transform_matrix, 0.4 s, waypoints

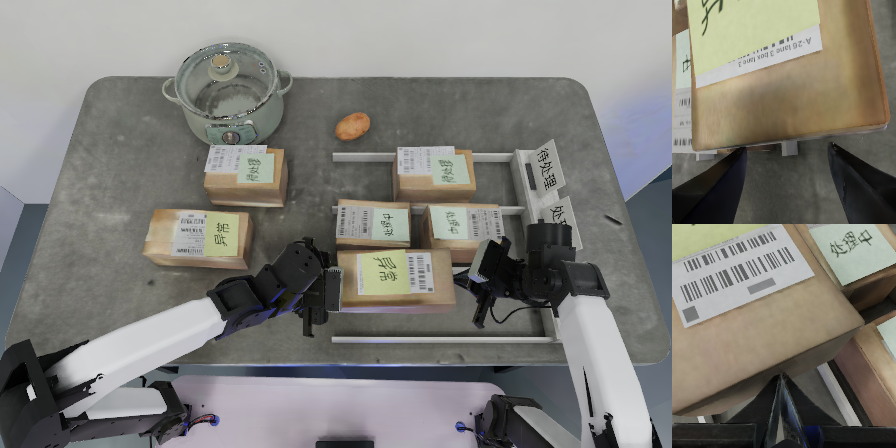R 242 -216 150, 26 58 -77, 90 -43 -2, 0. L 239 11 138, 41 -50 -76, -87 1 -49, 50. Camera -15 0 902, 44 1 -90, 3 -100 0
right matrix: 0.341 0.902 0.263 0.242 0.693 -0.430 0.578 -0.216 0.635 -0.015 -0.773 0.150; gripper: 0.000
left matrix: -0.253 -0.874 0.414 0.239 -0.864 0.011 -0.504 0.011 0.436 -0.485 -0.758 0.138; gripper: 0.050

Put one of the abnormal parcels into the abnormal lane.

right matrix: 0.268 0.937 0.223 0.229 0.665 -0.347 0.661 -0.279 0.697 -0.029 -0.716 0.114
left matrix: -0.279 -0.863 0.421 0.232 -0.803 -0.031 -0.595 -0.095 0.527 -0.504 -0.684 0.112
